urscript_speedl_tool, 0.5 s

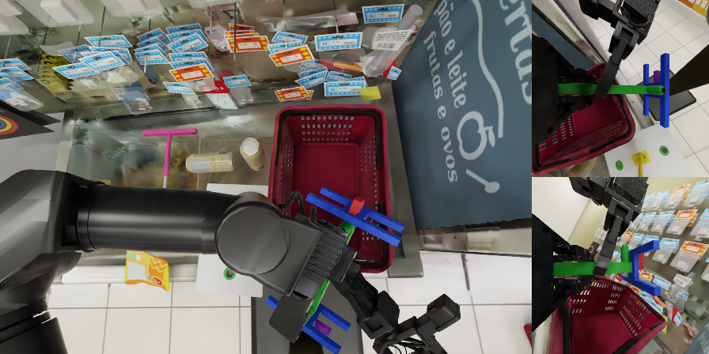R 61 615 -35, -64 4 77, 43 85 31, 29. L 76 604 -14, 26 96 3, -84 21 50, 22. Camera 882, -13 96 24, 99 13 0

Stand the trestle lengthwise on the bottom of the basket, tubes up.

speedl(in_tool([0.000, 0.000, -0.001, 0.01, 0.01, 0.00]), a=5) # right
rq_move(137) # right
speedl(in_tool([0.000, 0.002, 0.001, 0.00, 0.00, 0.00]), a=5) # left
rq_move(255) # left
